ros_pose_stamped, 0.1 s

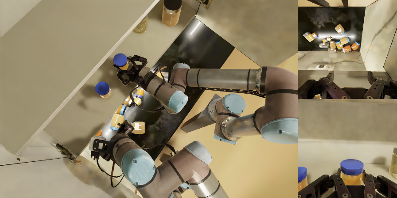R 533 14 680, 98 -5 -17, -4 -100 2, 53. L 374 271 668, 51 -3 -86, 3 100 -1, 88. Camera 233 227 1420, 14 -20 -97, -81 -59 0
right_pose: {position: {x: 0.5329, y: 0.0145, z: 0.6804}, orientation: {x: 0.766, y: -0.010, z: 0.642, w: 0.023}}
right_gripper: {position: 0.0527}
left_pose: {position: {x: 0.3741, y: 0.2715, z: 0.6679}, orientation: {x: 0.012, y: 0.964, z: -0.010, w: 0.265}}
left_gripper: {position: 0.0876}

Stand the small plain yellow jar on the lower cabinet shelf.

right_pose: {position: {x: 0.5407, y: 0.0149, z: 0.6795}, orientation: {x: 0.767, y: -0.023, z: 0.642, w: 0.019}}
right_gripper: {position: 0.0129}
